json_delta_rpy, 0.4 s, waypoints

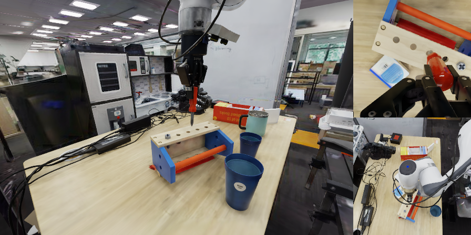R 566 220 251, -1 2 -100, -3 100 2, 25. Camera 313 604 342, 60 -72 -34, -77 -64 -1

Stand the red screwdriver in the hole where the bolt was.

{"arm": {"position": {"x": 11.4, "y": 6.0, "z": -12.5}, "rotation": {"roll": -1.6, "pitch": -0.4, "yaw": -0.5}, "grip": 0.00}}
